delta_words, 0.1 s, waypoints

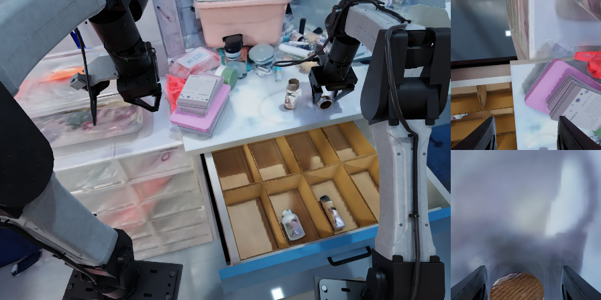R 249 547 572, -2 100 6, 99 2 10, 54. L -165 375 411, 3 99 15, -22 -14 97, 46. Camera 567, -4 80 59, 100 5 0

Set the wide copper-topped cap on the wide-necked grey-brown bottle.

R left 2 near 11 tipnear 2 tipright 1 open 1 L right 1 tipaway 0 open 1
